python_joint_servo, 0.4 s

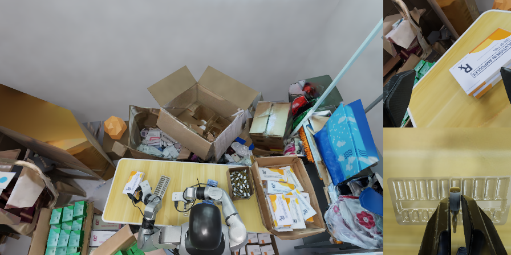R joints -91 6 91 30 72 61 13, 210 93 37, -2 13 -99, 100 0 -2, 9. L joints 2 42 15 -31 -56 59 72, 235 382 144, 46 81 -36, 66 -58 -48, 81. Camera -87 45 1249, 57 3 -82, 5 -100 0
right.servo_j([-1.585, 0.108, 1.597, 0.528, 1.265, 1.062, 0.234])
right.gripper.move(0.009)
left.servo_j([0.033, 0.730, 0.270, -0.548, -0.978, 1.027, 1.251])
left.gripper.move(0.081)

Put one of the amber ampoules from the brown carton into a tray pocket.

right.servo_j([-1.560, 0.130, 1.631, 0.575, 1.232, 1.026, 0.260])
right.gripper.move(0.002)
left.gripper.move(0.082)
